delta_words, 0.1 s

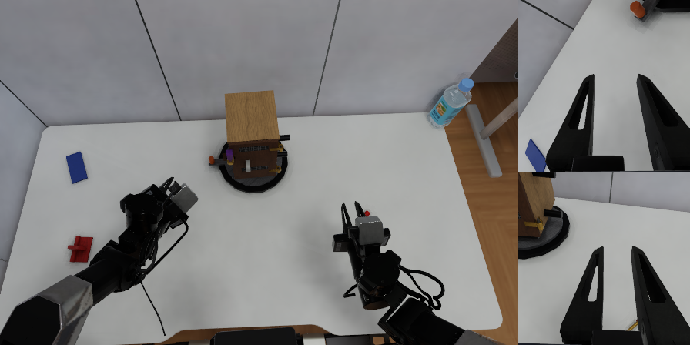R 188 694 240, -9 20 98, 99 -8 11, 24. L -200 758 316, 19 48 86, 62 62 -48, 36. Camera 879, -1 91 42, 100 1 0

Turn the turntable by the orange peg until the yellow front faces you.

R right 30 down 4 near 10 tipnear 2 tipright 1 open 1 L right 8 down 9 away 12 tipnear 2 ccw 2 tipright 5 open 1
